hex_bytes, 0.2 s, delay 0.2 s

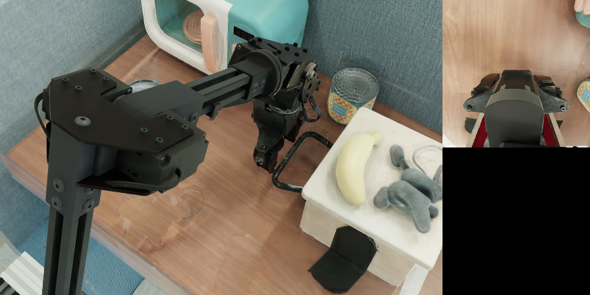R 73 557 384, -1 100 0, 56 1 83, 49. Camera 597, 0 82 57, 100 0 0

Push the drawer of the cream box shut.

8B07B06C38047FA815002
